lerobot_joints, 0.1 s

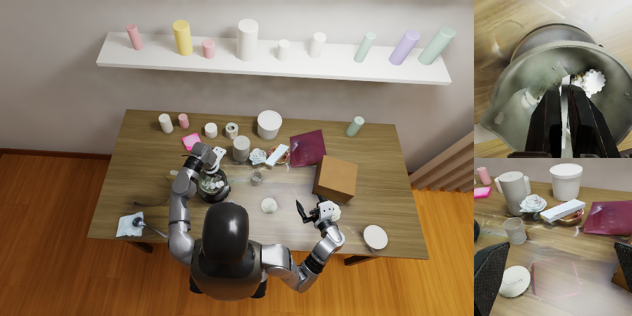R joints 4 -25 -58 -32 19 53 69, 233 -278 192, 89 38 -26, 37 -93 -7, 82. L joints -98 27 -61 59 -97 92 17, 342 82 123, 8 -7 -99, -38 -92 4, 5. Camera -116 -20 1149, 47 1 -88, 6 -100 2
{"right_j1.pos": 3.6, "right_j2.pos": -25.3, "right_j3.pos": -58.3, "right_j4.pos": -32.2, "right_j5.pos": 19.2, "right_j6.pos": 53.1, "right_j7.pos": 68.6, "right_grip.pos": 100, "left_j1.pos": -98.4, "left_j2.pos": 27.1, "left_j3.pos": -61.3, "left_j4.pos": 59.5, "left_j5.pos": -97.3, "left_j6.pos": 91.9, "left_j7.pos": 17.1, "left_grip.pos": 6}

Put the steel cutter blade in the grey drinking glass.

{"right_j1.pos": 3.6, "right_j2.pos": -25.3, "right_j3.pos": -58.3, "right_j4.pos": -32.2, "right_j5.pos": 19.2, "right_j6.pos": 53.1, "right_j7.pos": 68.6, "right_grip.pos": 100, "left_j1.pos": -98.8, "left_j2.pos": 27.1, "left_j3.pos": -61.0, "left_j4.pos": 59.5, "left_j5.pos": -97.4, "left_j6.pos": 91.9, "left_j7.pos": 16.7, "left_grip.pos": 0}
